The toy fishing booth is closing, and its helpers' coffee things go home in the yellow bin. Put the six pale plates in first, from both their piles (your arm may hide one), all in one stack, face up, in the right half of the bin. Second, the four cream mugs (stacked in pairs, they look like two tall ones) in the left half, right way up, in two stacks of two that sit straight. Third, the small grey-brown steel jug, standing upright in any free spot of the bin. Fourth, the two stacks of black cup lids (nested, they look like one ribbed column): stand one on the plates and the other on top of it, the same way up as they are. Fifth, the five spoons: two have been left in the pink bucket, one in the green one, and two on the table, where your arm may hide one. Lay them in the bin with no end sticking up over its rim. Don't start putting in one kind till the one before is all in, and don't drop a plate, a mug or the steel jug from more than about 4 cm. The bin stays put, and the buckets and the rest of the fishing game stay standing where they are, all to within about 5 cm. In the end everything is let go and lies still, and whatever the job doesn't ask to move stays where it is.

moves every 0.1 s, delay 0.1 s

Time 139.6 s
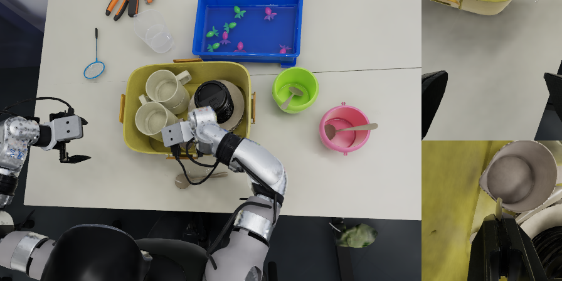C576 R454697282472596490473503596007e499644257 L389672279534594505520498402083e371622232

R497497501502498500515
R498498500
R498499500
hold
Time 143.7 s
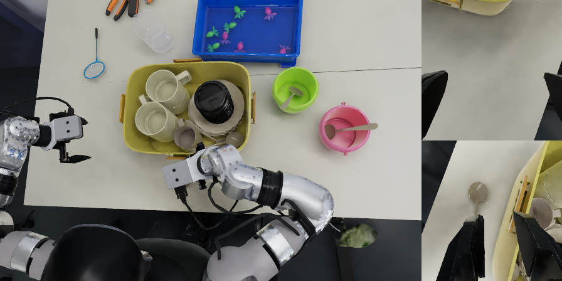C576 R453677260441580496470483594031e519643242 L389672280534594505519498402083e371622232

R500528484503504507500
R501533486502506506500
R503538485501508505500
R504536492501510503500
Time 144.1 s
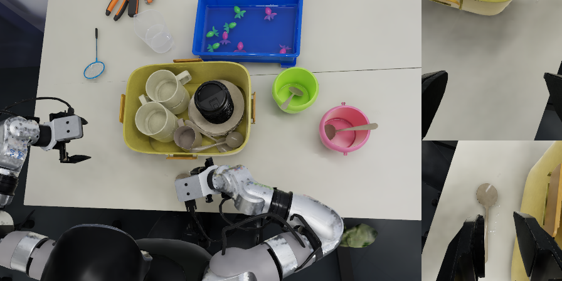C576 R454687255434575502479478595031e523649233 L389672280534594505519498402083e371622232

R504532497500511500500
R504528500499511499500
R503522497498508499500
R504520497497508499500
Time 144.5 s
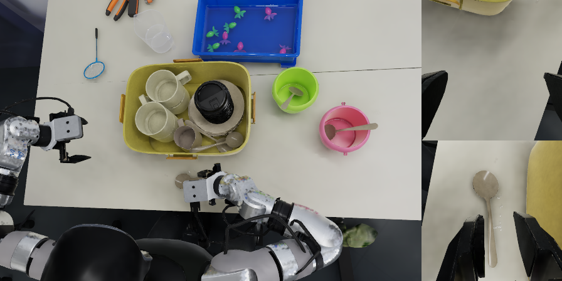C576 R456697256434574513492476597031e524653227 L389672280534594505519498402083e371622232

R503516498497507498500
R503515498497506498500
R503513497497505498500
R502513496497504499500
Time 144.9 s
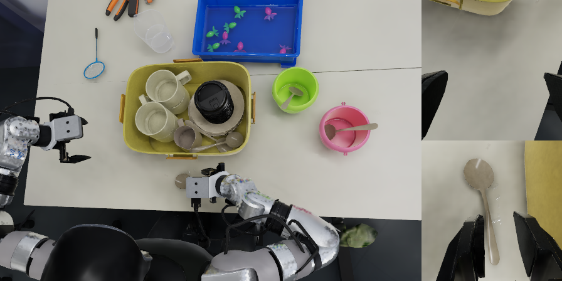C576 R457701258437576518501477597031e523656226 L389672280534594505519498402083e371622232

R502512495496504499500
R502512495497504499500
R501511494497504499500
R500508492497502499500
